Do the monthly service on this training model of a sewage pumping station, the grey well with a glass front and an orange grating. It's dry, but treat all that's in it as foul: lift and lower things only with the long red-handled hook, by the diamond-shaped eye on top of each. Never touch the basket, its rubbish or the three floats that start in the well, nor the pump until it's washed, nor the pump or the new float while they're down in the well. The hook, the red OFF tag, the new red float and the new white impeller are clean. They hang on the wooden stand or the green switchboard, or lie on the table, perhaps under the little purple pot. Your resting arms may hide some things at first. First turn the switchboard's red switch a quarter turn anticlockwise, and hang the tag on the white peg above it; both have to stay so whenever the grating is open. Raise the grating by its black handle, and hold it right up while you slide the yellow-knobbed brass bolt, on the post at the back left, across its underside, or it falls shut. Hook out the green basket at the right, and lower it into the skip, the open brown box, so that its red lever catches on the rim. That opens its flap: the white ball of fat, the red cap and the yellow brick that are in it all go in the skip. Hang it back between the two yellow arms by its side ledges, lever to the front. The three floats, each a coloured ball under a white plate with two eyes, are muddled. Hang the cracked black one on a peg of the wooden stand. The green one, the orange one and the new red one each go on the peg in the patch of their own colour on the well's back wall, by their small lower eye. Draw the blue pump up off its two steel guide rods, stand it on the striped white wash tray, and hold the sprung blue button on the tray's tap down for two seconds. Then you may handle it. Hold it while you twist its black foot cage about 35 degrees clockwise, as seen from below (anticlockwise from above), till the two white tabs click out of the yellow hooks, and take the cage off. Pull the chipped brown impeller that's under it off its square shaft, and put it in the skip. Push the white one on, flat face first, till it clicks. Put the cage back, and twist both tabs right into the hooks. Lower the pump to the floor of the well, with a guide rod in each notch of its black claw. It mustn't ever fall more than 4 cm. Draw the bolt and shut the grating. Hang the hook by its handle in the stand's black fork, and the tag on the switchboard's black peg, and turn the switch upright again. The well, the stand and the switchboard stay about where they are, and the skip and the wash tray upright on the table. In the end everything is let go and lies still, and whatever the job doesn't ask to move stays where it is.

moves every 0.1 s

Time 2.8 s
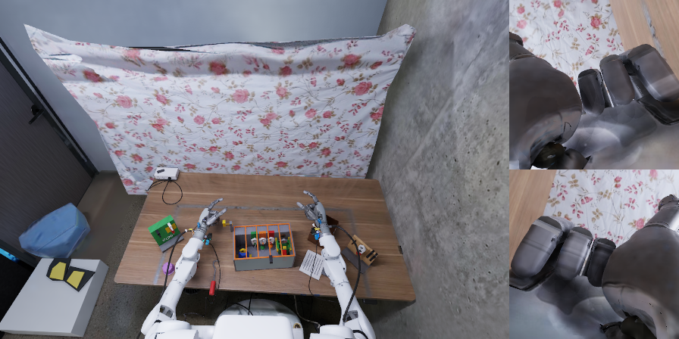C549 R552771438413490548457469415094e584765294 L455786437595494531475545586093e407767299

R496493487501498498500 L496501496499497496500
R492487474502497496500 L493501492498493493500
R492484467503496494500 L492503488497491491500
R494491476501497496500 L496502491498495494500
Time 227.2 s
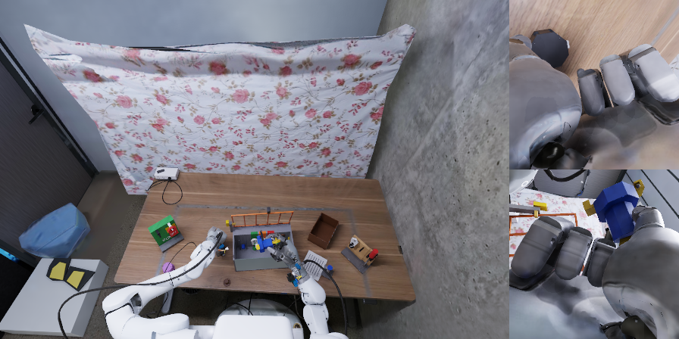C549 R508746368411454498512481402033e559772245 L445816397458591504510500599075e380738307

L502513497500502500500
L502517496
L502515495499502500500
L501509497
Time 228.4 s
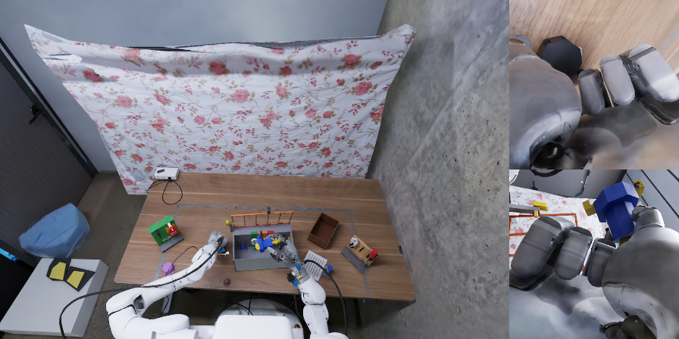C549 R508746368411454498512481402033e559772245 L445825396458591505513500599075e382741306

hold
hold
L500501499500500500460
L500501499500500500460
L500500499500500500460
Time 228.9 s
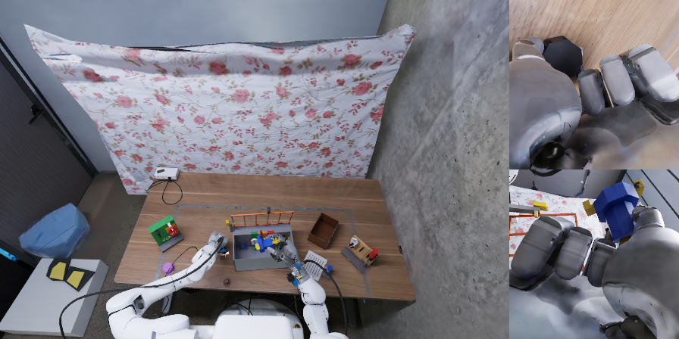C549 R508746368411454498512481402033e559772245 L445826396458591505513500599050e382741306

L500500500500500500460
L500500500500500500460
L500500500500500500460
L500485499
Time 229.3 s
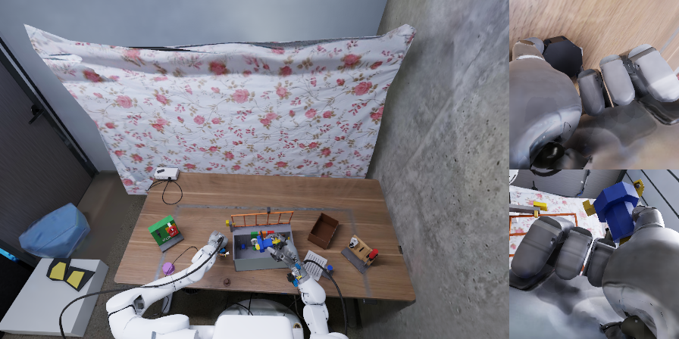C549 R508746368411454498512481402033e559772245 L445825395458591505513501599050e381740305

L500469499500501499490
L497458496502503492490
L492456493504504485490
L487461488505504483490
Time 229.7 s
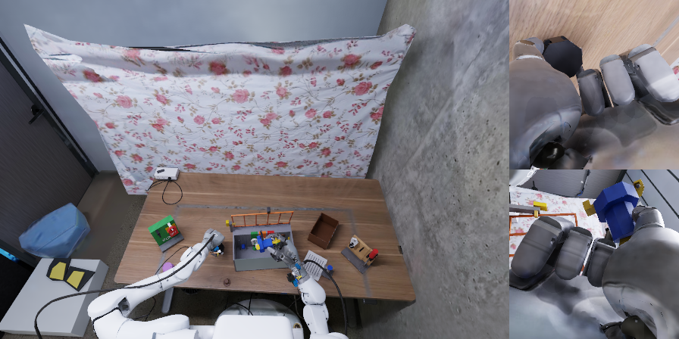C549 R508746368411454498512481402033e559772245 L445812392473596507517497599050e373728300

L489464486505505483490
L492467484505505484490
L495468484506505484490
L500463480506505479490e502522430
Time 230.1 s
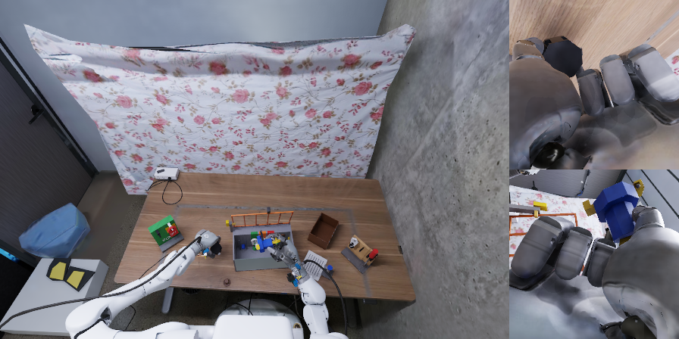C549 R508746368411454498512481402033e559772245 L443804388488599512521491597050e369717291

L501454477508505473490e505535419
L498446473509504469490e509539413
L486444472509502469490e511533415
L481447473509500470490e512525425
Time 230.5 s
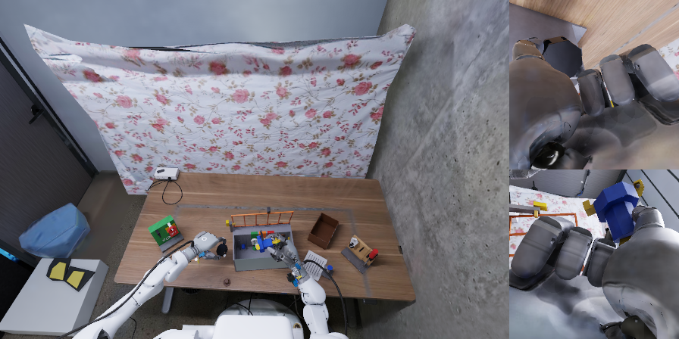C549 R508746368411454498512481402033e559772245 L451790380522596518525477594050e370729272

L484455476508499473490e512517443
L497469483506499479490
L513474486505501482490
L519475487505501481490
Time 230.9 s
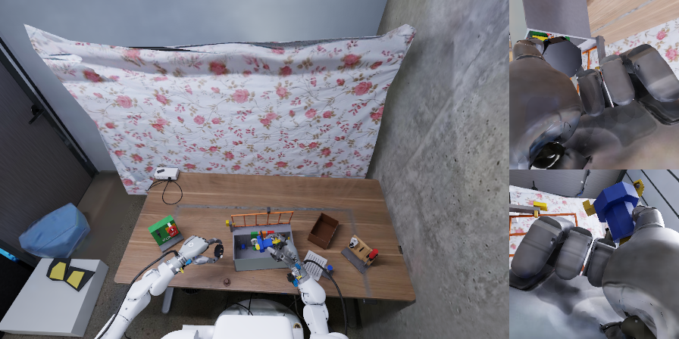C549 R508746368411454498512481402033e559772245 L452776373551583525516463591050e374735258

L521477487505501481490
L524478489504500481490
L526477490504500480490
L529477490504500480490
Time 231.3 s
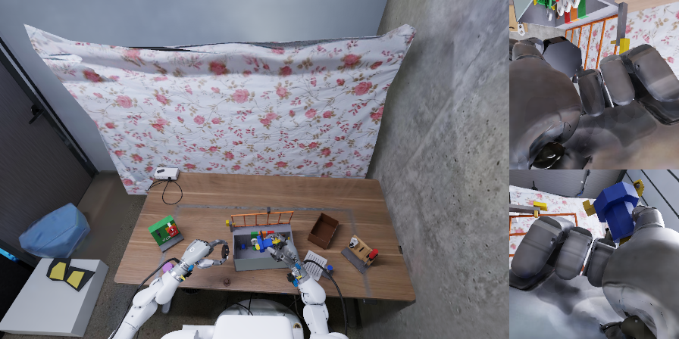C549 R508746368411454498512481402033e559772245 L461767368571565529504455589050e378741254

L531478491503500480490
L533478494503500480490
L534477495503500479490
L534478497502500479490
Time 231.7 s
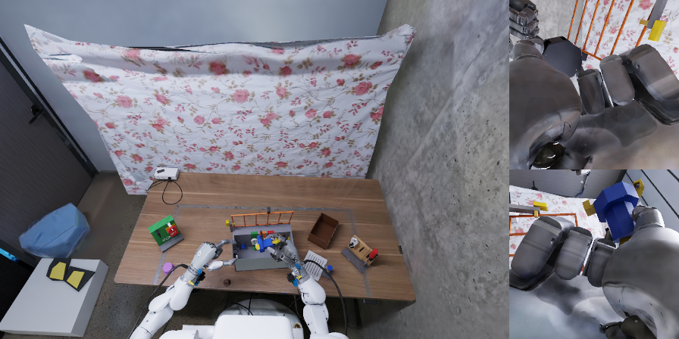C549 R508746368411454498512481402033e559772245 L473759366585542532490453588050e384751254

L534478499502500479490
L527484501501500486490
L518491502500500492490
L511493502500500495490
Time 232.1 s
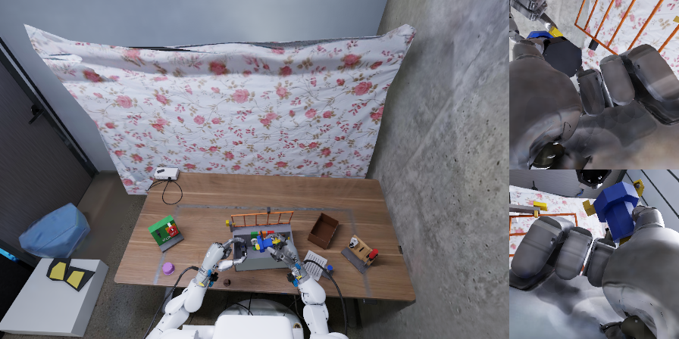C549 R508746368411454498512481402033e559772245 L482754365591526532482456588050e392759255

L509493502501500496490
L508494502501500497490
L507495502500500497490
L507496502
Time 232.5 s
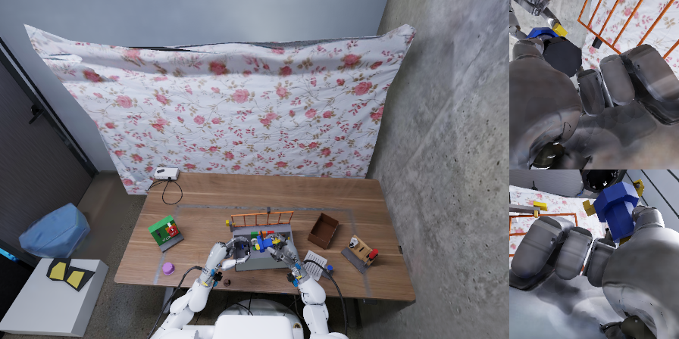C549 R508746368411454498512481402033e559772245 L486753366592523532480456588050e394761256

L507495502500500497490
L505495501
L502497501
hold
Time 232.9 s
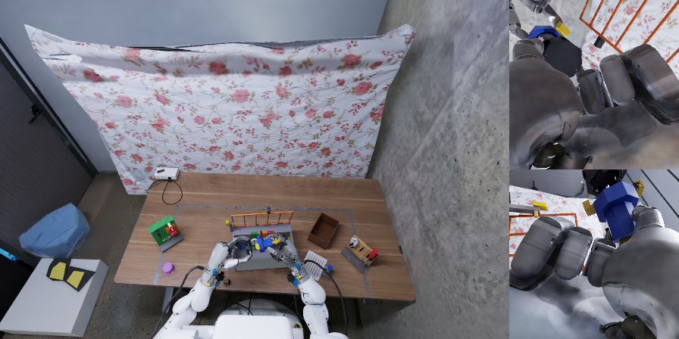C549 R508746368411454498512481402033e559772245 L487752366593521532480457588050e396763256

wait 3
L506499500
L511499500
L514498499
L514497499500502500490
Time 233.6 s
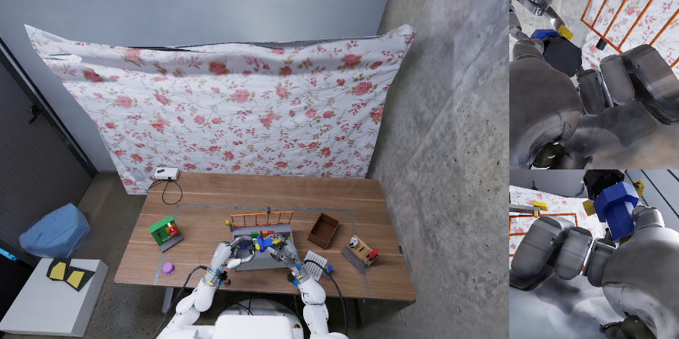C549 R508746368411454498512481402033e559772245 L491752366593521532480457588050e398764256

L513496499
L511496501
L508497500
L507497500
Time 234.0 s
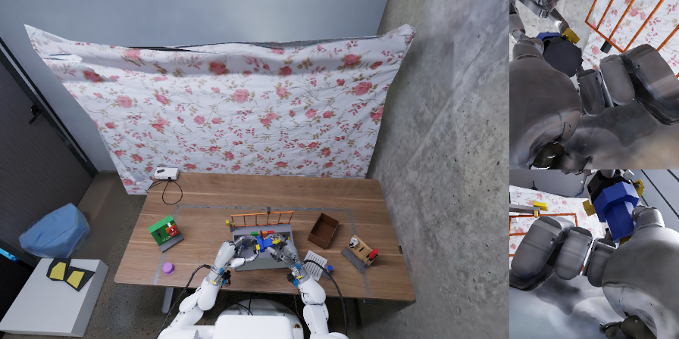C549 R508746368411454498512481402033e559772245 L494751366593521531481457588050e399765257

L507497500
L507497500
L504498499493501499490
L503499498487502498490
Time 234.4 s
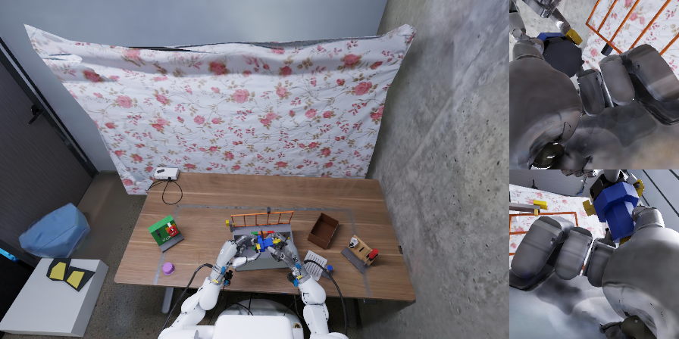C549 R509747369411454499511481402033e559772245 L496751367593522529481463591050e399765257

R498500499 L501499496484503497490
R498500499 L501499496484504497490
R498500499 L501499496484504498490
L501499496484503498490
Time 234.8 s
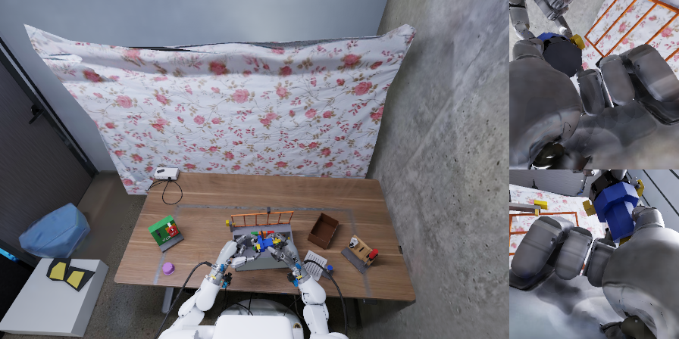C549 R509747369411454499511481402033e559772245 L496751366595524519484486598050e397762253

L501497496483503497490
L501497496484504497490
L501498496484504498490
L501498497484503498490
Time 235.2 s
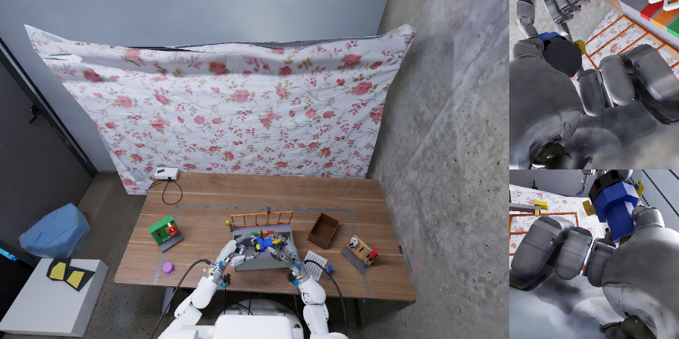C549 R508747368411454498512481402033e559772245 L496751366597524509488511599050e395760251

L501497497484503497490
L501497497484504497490
L501497497491503499490
L502497498
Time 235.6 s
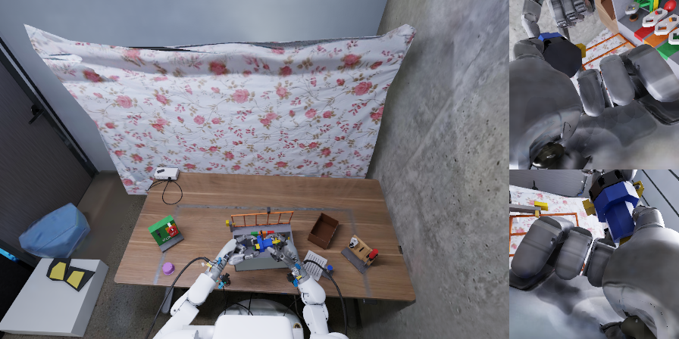C549 R508747368411454498512481403033e559772245 L496751365597523502492528596050e395760251

L502498498
L502498498
L502499498
L502499498
L502499498
L502499498
L502499498
L501499498
L501499498
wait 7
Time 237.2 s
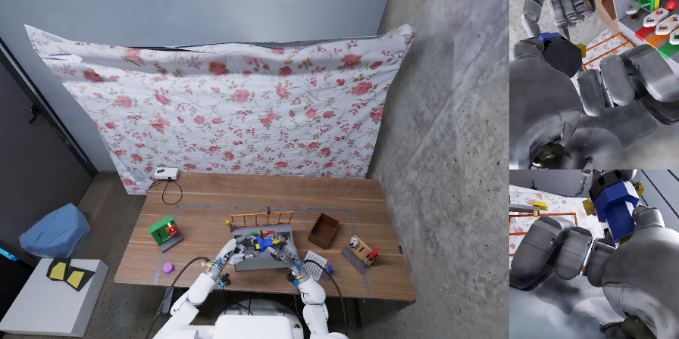C549 R508746368411454498512481402033e559772245 L496750365597523502492528596050e395760251

L501500499500500500528
L501500499500500500528
L501500499500500500522
R503500502 L498501502
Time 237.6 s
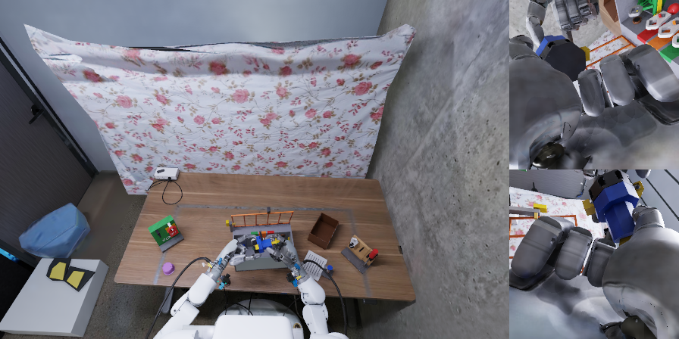C549 R507746368411454497513482403033e559772245 L497750364597522501493528596071e395760251

R503500502 L498501503
R502500502 L498501502
R502501501 L499501501
L487503499
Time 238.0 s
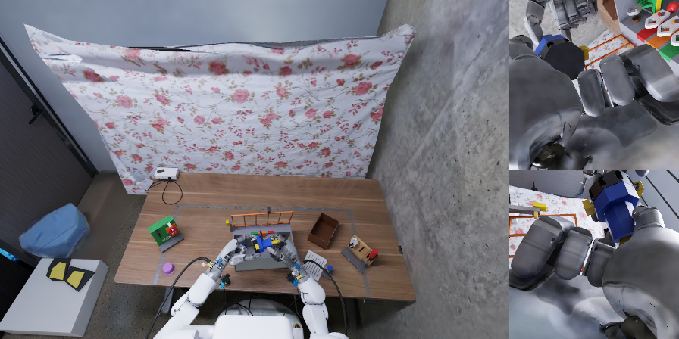C549 R508746368411454498512481403033e559772245 L496750364597522501493528596072e394760251

L475505496
L466511502501500501500
L463514509503501503500
L471512510502500503500
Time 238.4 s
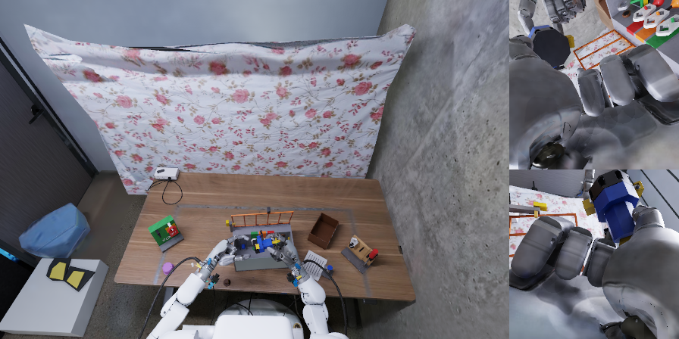C549 R508746368411454498512481402033e559772245 L486752364597523500494525597072e392756247

L473510516502500503500
L474509520503501502500
L470510525504501503500
R515501501498503495490 L471509526504501503500
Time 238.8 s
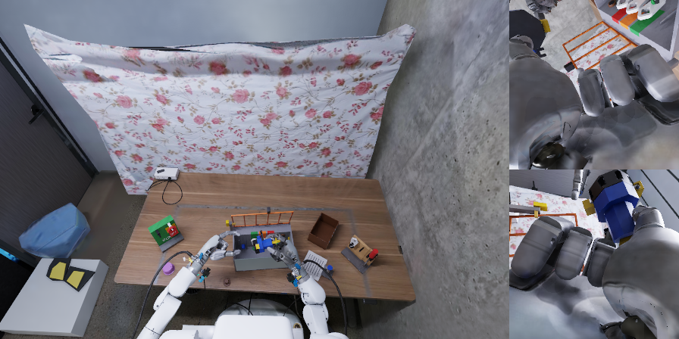C549 R509747368411455499511481403033e560772245 L475757372596527499495521598072e390756252

R529503503495506491490 L470508528504500503500
R536502502495507489490 L472507528504500502500
R534503501495507489490 L473507528504500502500
R533505501495508489490 L473508528504500502500
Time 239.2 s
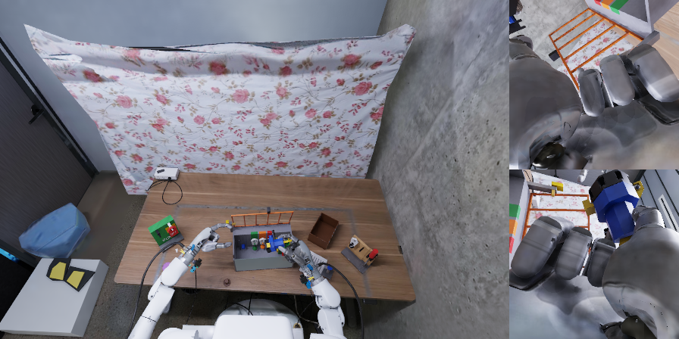C549 R522748369406467511499472404033e567767238 L465760383595530500496515599072e389758260

R531506501495507489490 L474508527503500502500
R529507501495507489490 L475508529503500501500
R528508502495507489490 L476508530504500501500
R526509501495507489490 L477509530504499502500
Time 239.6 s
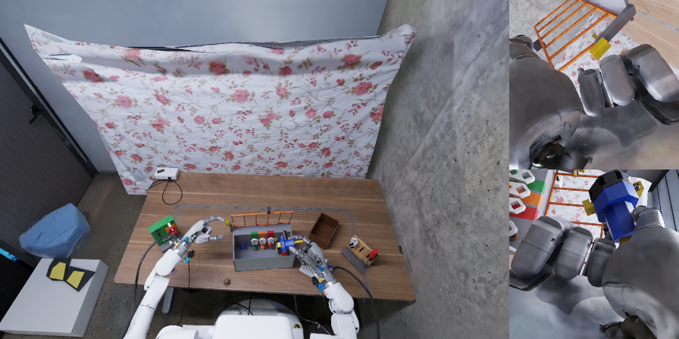C549 R533752370404482523485466407033e572763232 L456763394595532501496510599072e390760271

R525510501495507489490 L483511532506499502500
R525512501495508488490 L489513535508499502500
R522511501496507489490 L493513533507499502500
R523514501495508488490 L496506519503499501500
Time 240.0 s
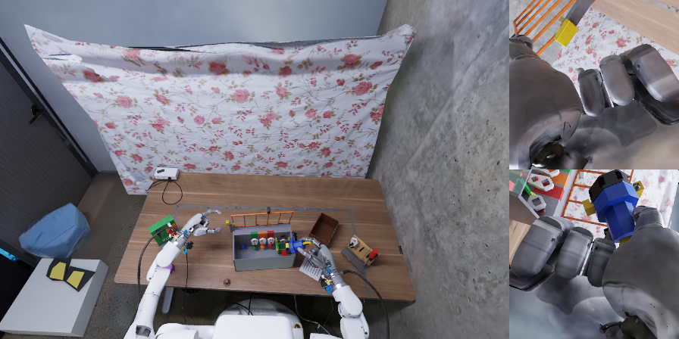C549 R543756370406498534469463412033e575758227 L452768405594534505494501600072e393763282

R525519501493510485490e511484487 L499501507
R525523501492511484490e511484487
R522524500493510484490
R518525501493510485490
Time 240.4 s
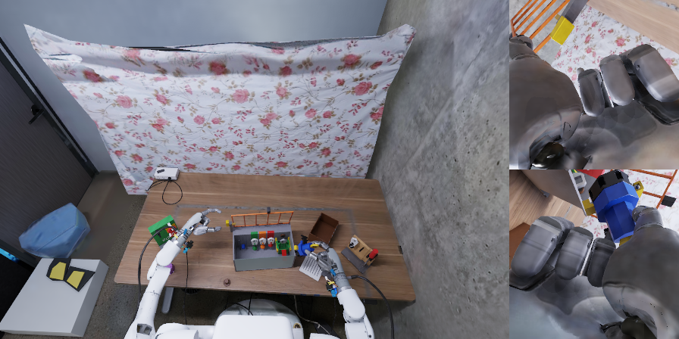C549 R553766371415522547448462423033e578753223 L452768406594534505494500600072e394763283

R516527501493511485490
R511528501494510485490
R507530501493509485490
R505531501493510485490
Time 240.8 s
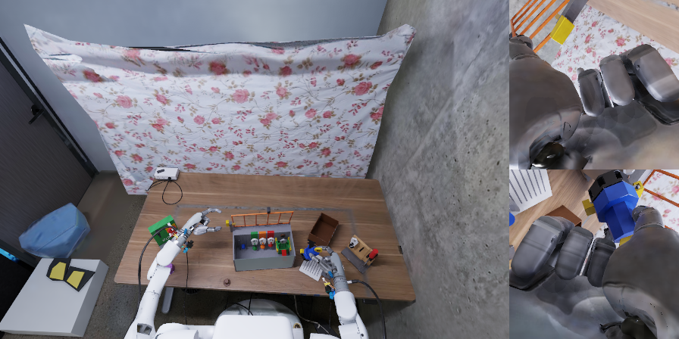C549 R561779372431545556429469437033e579752222 L452768406594534505494500600072e394763283

R503530502494510485490
R499530503494509485490
R498530504494509485490
R497529505495508485490
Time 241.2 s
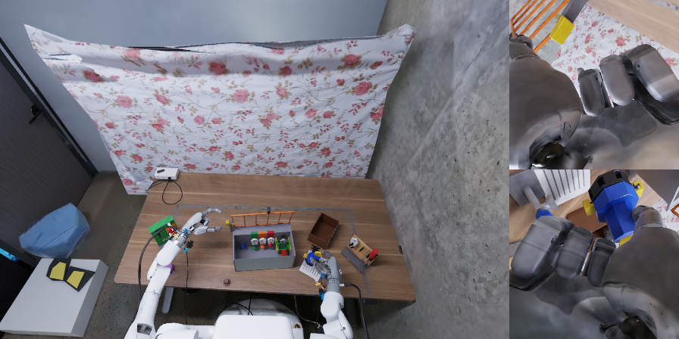C549 R564792372453565560414481452033e580755228 L452768406594534505494500600072e394763283

R497528506495508485490
R500527507495508485490
R501525508495508485490
R498513507497504491490
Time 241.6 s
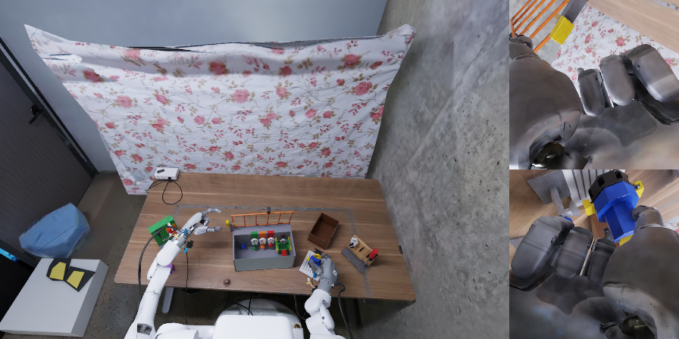C549 R566802374474577558407496464033e579762237 L452768406594534505494500600072e394763283

R495512505499501496490
R499514503
R501517502499501498490
R501513502
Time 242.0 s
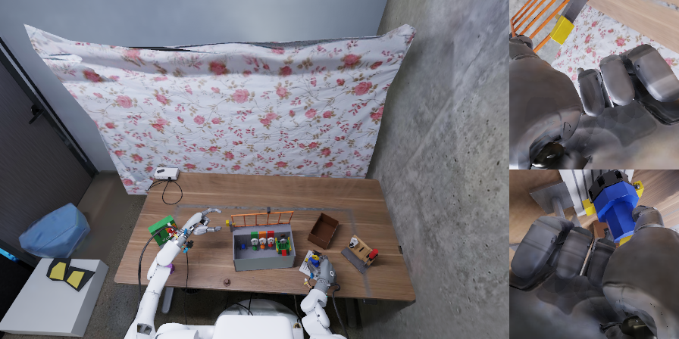C549 R566808374477579557407498465033e578764240 L452768406594534505494500600072e394763283

R501508502
R500507502
R500507501
R500507501
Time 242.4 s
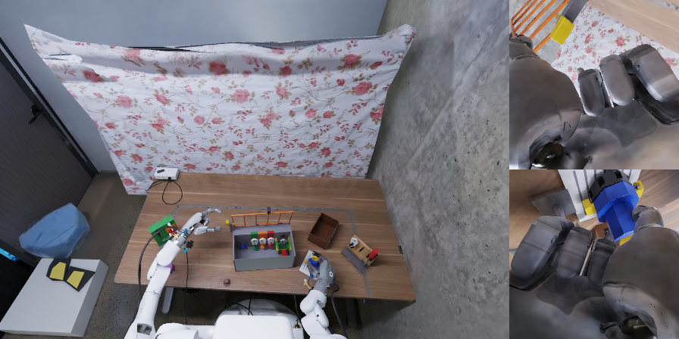C549 R566812375477579557406499465033e577765240 L452768406594534505494500600072e394763283

R500506501
R499506501
R499504501
hold
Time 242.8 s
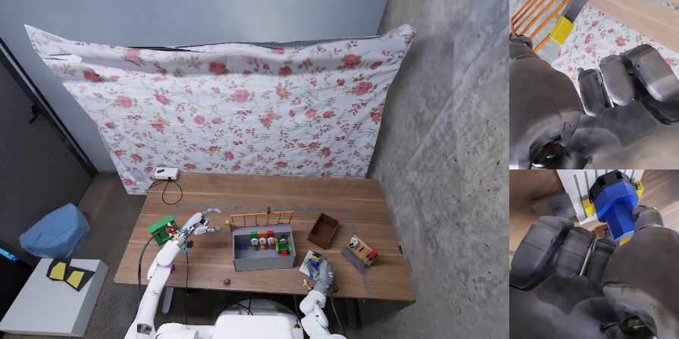C549 R566813375478578558406499465033e576765240 L452768406594534505494500600072e394763283

hold
hold
hold
R500501500500500499530
R500501499500500499530
